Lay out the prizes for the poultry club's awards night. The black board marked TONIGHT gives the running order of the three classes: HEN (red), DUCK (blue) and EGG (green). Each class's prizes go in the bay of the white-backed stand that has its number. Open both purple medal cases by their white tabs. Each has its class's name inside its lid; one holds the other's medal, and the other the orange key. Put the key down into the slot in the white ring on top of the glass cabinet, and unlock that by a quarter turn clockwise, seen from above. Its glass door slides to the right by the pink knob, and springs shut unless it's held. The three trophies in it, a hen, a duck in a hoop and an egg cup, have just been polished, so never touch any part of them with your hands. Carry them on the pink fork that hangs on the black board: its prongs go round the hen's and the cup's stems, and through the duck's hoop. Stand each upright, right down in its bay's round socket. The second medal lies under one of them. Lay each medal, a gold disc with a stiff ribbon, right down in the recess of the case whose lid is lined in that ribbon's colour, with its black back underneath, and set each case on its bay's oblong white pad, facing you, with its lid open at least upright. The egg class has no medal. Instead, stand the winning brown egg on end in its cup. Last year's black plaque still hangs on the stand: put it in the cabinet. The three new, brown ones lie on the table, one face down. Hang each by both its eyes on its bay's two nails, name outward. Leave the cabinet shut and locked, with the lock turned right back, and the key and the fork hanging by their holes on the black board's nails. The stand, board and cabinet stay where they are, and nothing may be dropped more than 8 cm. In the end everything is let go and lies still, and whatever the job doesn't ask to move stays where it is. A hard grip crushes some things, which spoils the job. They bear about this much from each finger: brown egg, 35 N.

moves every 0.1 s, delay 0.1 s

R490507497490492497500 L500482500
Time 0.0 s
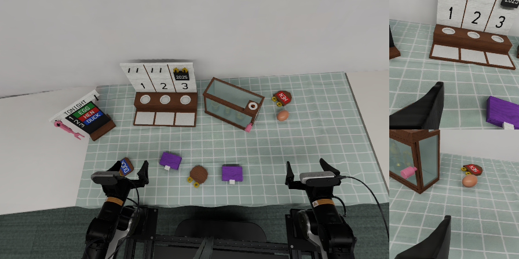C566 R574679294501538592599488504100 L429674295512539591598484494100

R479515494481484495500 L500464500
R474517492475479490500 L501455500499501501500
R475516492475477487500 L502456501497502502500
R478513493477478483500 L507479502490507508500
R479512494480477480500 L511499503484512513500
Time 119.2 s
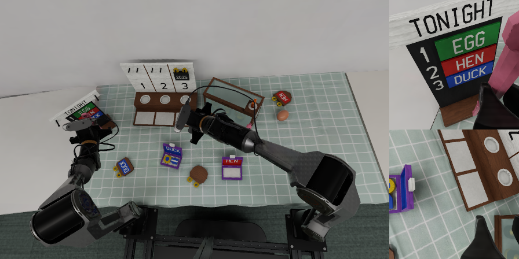C566 R483672334459575552540463584036 L385676338468545584595516528016

R535460523523496507500 L574487520503533515490
R533461514523494507500 L578487513504533515490
R531463507522493506500 L579488509505533515490
R529467498521491505500 L580488502506533514490
R527470492520490504500 L580489497507532514490
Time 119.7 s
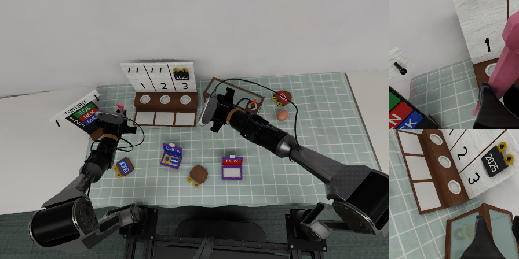C566 R499656342449552569540443572036 L417671346503537593592535483016

R524474484520488503500 L580489489508533513490
R522477478518487502500 L579490484508533513490
R518483470516486502500 L578491476509532512490
R516487465515485502500 L578491471510533511490
R514493459513484502500 L574492464511533510490
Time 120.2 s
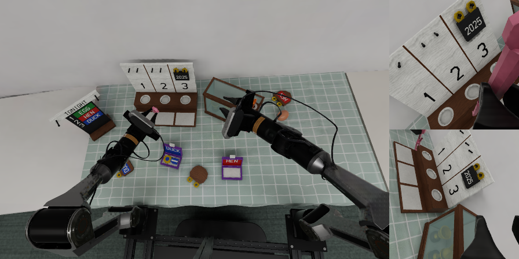C566 R509646334436531571533428561036 L449667340540530587568554450016

R512497455512484501500 L571492460511533510490
R509503448510482500500 L568493452511533509490
R508508445508482499500 L565494448512533508490
R506513441506481499500 L560495442512533507490
R505518438505481498500 L556495438513533507490
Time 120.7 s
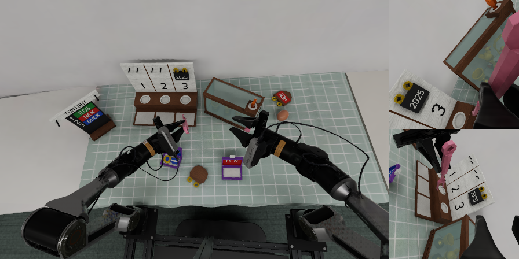C566 R515646314421520558520419555036 L478664323574524563533570436016

R503523433503480499500 L550496433513533506490
R502527430501479498500 L546497430513533505490
R492524449500484499500 L538500448509525503490
R483520469499489499500 L533502466506516502490
R486511488500495499500 L520503485503507501490
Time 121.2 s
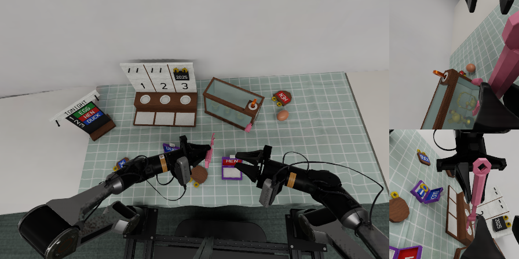C566 R515654289409519536505417555036 L498662298593521530500581442016

R493505499 L510502497
R498505504 L502503503
R499506504498501499500 L501503503
R500505504 L500503502
R500505504 L500502502
